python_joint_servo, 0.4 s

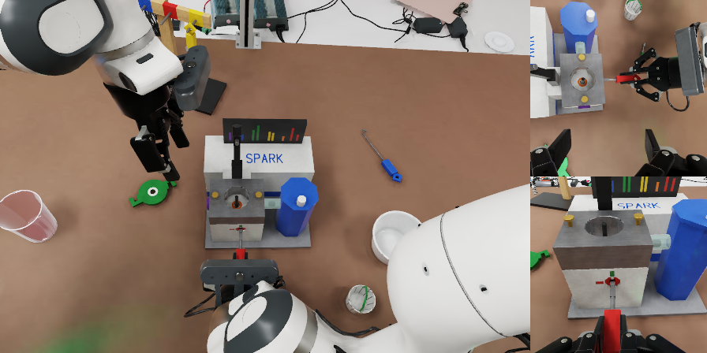R joints 50 28 33 -122 -81 116 138, 242 7 94, 77 -1 -64, 1 -100 3, 20. L joints -17 -1 -24 -118 -26 112 61, 337 114 311, -28 -30 -91, -96 6 28, 79. Camera 12 5 848, 49 -5 -87, 1 -100 7
right.servo_j([0.878, 0.485, 0.567, -2.136, -1.410, 2.027, 2.409])
right.gripper.move(0.020)
left.servo_j([-0.303, -0.023, -0.427, -2.056, -0.447, 1.959, 1.065])
left.gripper.move(0.079)

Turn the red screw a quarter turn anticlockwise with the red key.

right.servo_j([0.882, 0.487, 0.564, -2.134, -1.408, 2.027, 2.408])
right.gripper.move(0.000)
left.servo_j([-0.324, -0.007, -0.438, -1.939, -0.566, 1.803, 1.304])
left.gripper.move(0.080)
